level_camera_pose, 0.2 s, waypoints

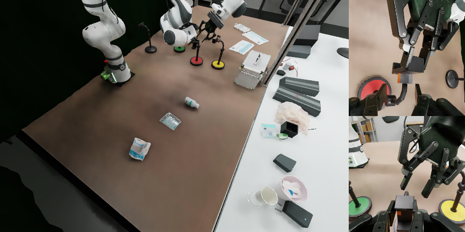R 152 532 1041, 51 42 75, 83 -1 -56, 31. L 197 536 1074, -61 79 -6, -73 -53 43, 49. Camera 765, 1 82 57, 100 -1 0
R538633510551542575583499444031 L549634518439579494427447543049

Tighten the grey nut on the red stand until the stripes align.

R538634510550542576583500445000 L544639519439579495428447545048
